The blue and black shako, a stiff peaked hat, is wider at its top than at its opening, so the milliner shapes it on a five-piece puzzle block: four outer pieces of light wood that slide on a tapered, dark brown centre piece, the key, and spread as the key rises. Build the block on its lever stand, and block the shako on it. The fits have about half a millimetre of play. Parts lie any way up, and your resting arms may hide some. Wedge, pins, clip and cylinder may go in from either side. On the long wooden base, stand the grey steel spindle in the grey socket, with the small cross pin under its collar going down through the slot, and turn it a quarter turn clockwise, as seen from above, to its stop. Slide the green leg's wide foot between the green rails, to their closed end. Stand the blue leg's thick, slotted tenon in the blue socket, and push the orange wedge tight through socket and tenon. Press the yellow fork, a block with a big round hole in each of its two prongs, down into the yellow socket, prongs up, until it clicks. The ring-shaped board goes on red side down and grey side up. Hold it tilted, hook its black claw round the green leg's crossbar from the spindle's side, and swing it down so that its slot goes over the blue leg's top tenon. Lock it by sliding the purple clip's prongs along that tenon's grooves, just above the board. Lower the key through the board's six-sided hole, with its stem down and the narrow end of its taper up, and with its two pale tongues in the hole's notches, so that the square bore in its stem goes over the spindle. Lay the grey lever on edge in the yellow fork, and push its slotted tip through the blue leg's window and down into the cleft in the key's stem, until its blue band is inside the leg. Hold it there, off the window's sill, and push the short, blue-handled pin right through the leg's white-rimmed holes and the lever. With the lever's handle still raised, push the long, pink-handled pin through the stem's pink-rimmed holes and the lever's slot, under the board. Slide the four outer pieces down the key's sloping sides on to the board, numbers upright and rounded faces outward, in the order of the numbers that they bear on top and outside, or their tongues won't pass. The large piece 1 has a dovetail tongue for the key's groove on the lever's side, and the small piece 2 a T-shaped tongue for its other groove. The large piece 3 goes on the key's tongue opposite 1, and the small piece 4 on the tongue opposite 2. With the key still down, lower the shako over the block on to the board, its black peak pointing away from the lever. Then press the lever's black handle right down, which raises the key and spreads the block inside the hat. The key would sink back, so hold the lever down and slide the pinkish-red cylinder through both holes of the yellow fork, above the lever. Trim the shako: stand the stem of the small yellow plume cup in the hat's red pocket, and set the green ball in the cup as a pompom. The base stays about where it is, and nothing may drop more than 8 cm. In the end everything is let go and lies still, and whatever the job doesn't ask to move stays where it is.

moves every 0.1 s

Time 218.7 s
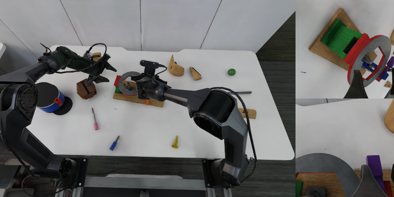C564 R506657354511571570599501483032 L458648351556580523563442552063

R501502498 L466514490497501519540
R501501498 L473510492497500515529
R501501498 L468509494497500517510
L463507496497500519500
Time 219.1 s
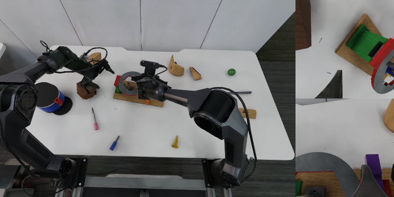C564 R506658354511571569598501483032 L450653348541590518573456552098

L467504498498500516500
L464502500497499516500
L460501500496500517500
L464501500496500516500
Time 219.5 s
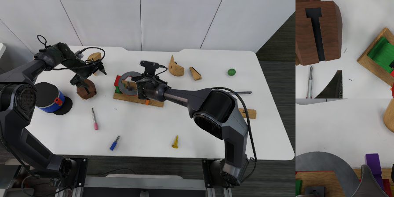C564 R506658353511571569599501483032 L438653348524596515581471552098

L463503500494499515500
L465504501494498514500
L466503501494497513500
L475502500496498509500
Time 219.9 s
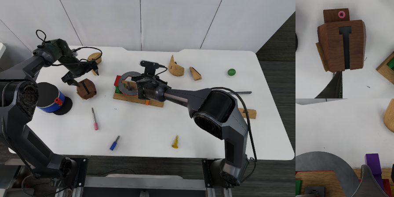C564 R506658353511571569599501483032 L428654349511599509583486553098

L479502500496498507500
L482502501497498506500
L483502501497498506500
L484502500497498506500
